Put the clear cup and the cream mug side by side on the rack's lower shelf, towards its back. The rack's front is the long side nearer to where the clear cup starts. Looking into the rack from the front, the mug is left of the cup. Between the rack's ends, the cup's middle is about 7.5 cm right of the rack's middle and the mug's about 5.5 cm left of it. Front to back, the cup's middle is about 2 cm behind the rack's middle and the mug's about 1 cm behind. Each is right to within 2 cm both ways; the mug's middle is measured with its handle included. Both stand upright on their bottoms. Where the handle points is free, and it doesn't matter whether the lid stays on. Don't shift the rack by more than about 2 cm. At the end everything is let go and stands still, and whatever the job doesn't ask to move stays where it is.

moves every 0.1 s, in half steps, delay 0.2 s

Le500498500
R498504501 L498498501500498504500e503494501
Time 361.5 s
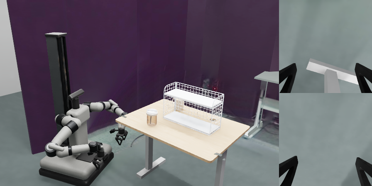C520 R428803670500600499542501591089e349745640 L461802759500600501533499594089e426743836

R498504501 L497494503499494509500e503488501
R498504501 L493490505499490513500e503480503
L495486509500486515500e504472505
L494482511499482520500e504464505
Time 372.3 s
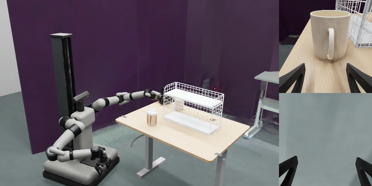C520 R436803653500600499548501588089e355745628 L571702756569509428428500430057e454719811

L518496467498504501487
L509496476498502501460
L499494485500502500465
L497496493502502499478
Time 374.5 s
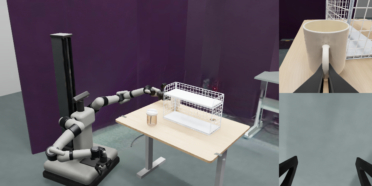C520 R436803653500600499548501588089e355745629 L561694752561509421421499439006e450712814

L434506483502516499495
L435506476503518501495
L442502472504516500495
L445496464504516498495
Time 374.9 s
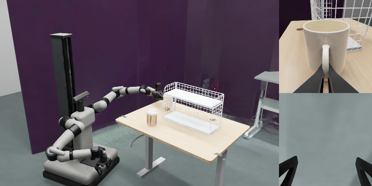C520 R436803653500600499548501588089e355745629 L548695748551509414414499449006e441702819

L440490453501520497495
L439484447498522496495
L442480448498520496495
L443486445496520497495
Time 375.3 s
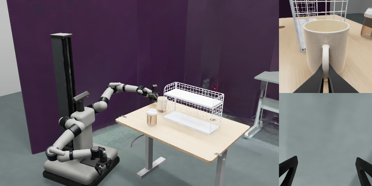C520 R436803653500600499548501588089e355745629 L537696739539511408408499461006e436694819

L465490468497512499495
L467490467499512498495
L460492457499514498495
L446492442499520498495
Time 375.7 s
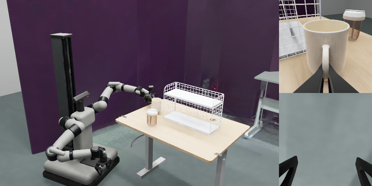C520 R436803653500600499548501588089e355745629 L530696732530510405405499470006e436693819

L464490462499514498495
L474500473499510498495
L475508472499510498495
L470510465497512499495
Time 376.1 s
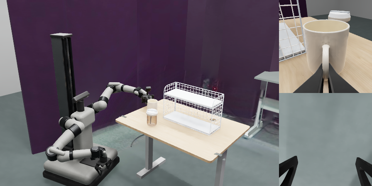C520 R436803653500600499548501588089e355745628 L523696724521510403402499479006e436694819

L475510470497510499495
L487504486
L493504490
L493508490499502498495
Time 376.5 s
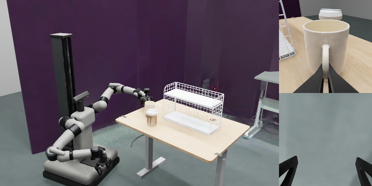C520 R436803653500600499548501588089e355745628 L519698720515510402401499484006e437695819

L490512489
L494512492498502501495
L498508496
L501508497
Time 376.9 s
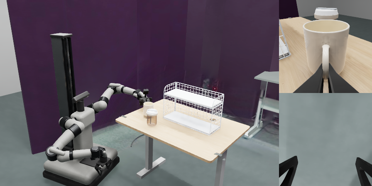C520 R436803653500600499548501588089e355745628 L517699718514509401401500486006e438696819

L501508497
L498508496
L499510498499502498495
L499508498
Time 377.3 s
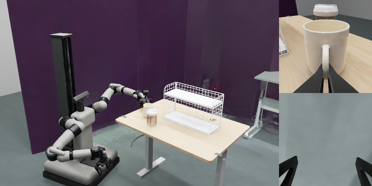C520 R436803653500600499548501588089e355745628 L517701718513509401401499487006e438696819

hold
hold
hold
hold
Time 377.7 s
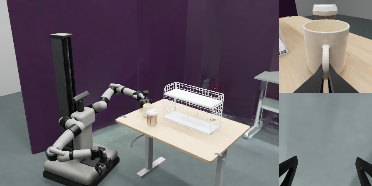C520 R436803653500600499548501588089e355745628 L517701718513509401401500487006e438697819

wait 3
L500500500500500500526
L500500500500500500526
L500500500500500500522
L500502500500500500505
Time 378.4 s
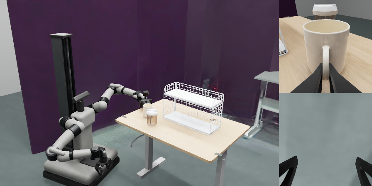C520 R436803653500600499548501588089e355745628 L517701718513509401401500487028e438697819

hold
hold
hold
L498500523500500500540
L495500545500500500540
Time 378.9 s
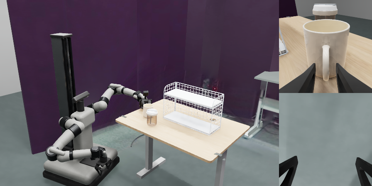C520 R436803653500600499548501588089e355745629 L517702718513509401401500487030e437695819

L494496567503496501540
L490478571501498497527
L494480547501498497516
L498476547499496498506
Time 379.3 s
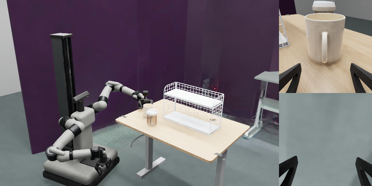C520 R436803653500600499548501588089e354745629 L514703728511509401401499489084e431687818

L493472559
L493468574
L494458571501496497500
L493458570501494497500
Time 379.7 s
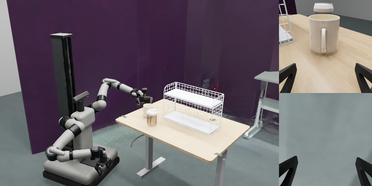C520 R436803653500600499548501588089e354745629 L513700738512509401401499488089e423681817

L492458571499492498500
L495470545
L494460556499492498500
L491448579500490500500
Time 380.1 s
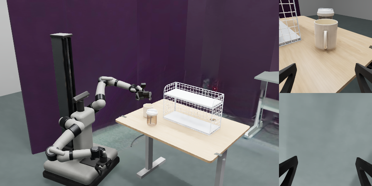C520 R436803653500600499548501588089e354745629 L512693751515509402401500485089e415676816

L494440589500484500500
L493442572499484498500
L491468537499490498500
L495488513
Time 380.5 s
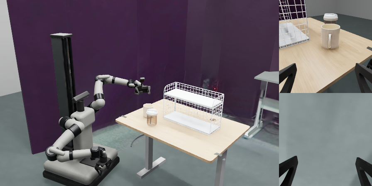C520 R436803653500600499548501588089e354745629 L511684765523510403403500477089e409673814

L499494503
L502496504
L502496504
L500496504
L499496503
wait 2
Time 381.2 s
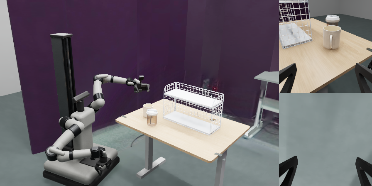C520 R436803653500600499548501588089e354745629 L510684766524509403403500476089e407672814

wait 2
Re500498500
R499496503503502501500e501494497
R499490507508506503500e501486497
R500482509513510505500e502478495
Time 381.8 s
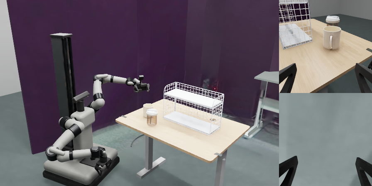C520 R435802654500600501549499587089e355744628 L510683766524509403403500476089e407672814

R501474506514512506500e503468492
R502468508517514507500e503462492
R502462508519518507500e503456492
R503454507521522508500e500448491
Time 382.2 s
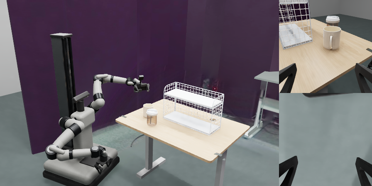C520 R435797656496599513557492582089e355738627 L510683766524509403403500476089e407672814

R505448506522526509500e501442493
R510440502522530509500e500438496
R513430500524534508500e496434497
R518424496527538509500e494432501
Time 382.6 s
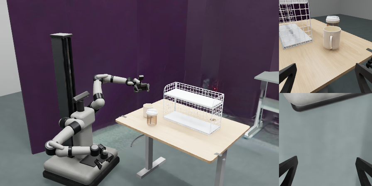C520 R436788658493596529570484570089e355729626 L510683766524509403403500476089e407672814

R520420490527542509500e494428505
R525414483526546508500e489426510
R530406479525548506500e486424513
R531402472527552505500e483426519
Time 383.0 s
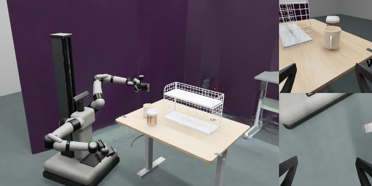C520 R440772658499587549587477543089e353716627 L510683766524509403403500476089e407672814

R534394464526554503500e480426523
R534388455525556501500e475428527
R534384450526558499500e473432531
R531374445526558494500e468434535
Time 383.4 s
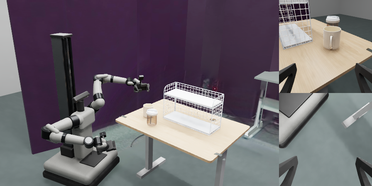C520 R447752653517575564597476503089e350702631 L510683766524509403403500476089e407672814

R523374438528558493500e465436539
R515376433527556491500e465440543
R507378430526556490500e464448546
R496380431526554490500e461454548
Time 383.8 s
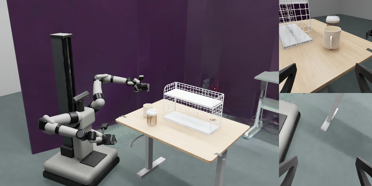C520 R453724640550557565586476455089e343689639 L510683766524509403403500476089e407672814

R488374433527550487500e462460549
R480374436526548485500e462464549
R471384439526544485500e462470549
R464392444525540483500e465476548
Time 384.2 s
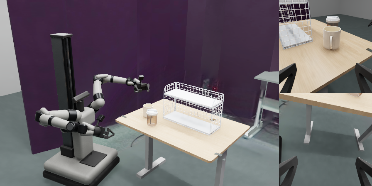C520 R451703629572542555566482427089e337682647 L510683766524509403403500476089e407672814

R460396448524536482500e466480545
R457406456523532482500e467484542
R456416463519528484500e470488539
R457426470518524487500e474490534
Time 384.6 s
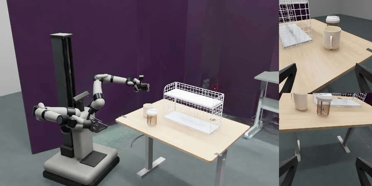C520 R443681618589521540543492410089e330678656 L510683766524509403403500476089e407672814

R461438474516520488500e479494530
R466452481513514489500e483496524
R475468485509510491500e488498517
R484480490505506496500e492498511
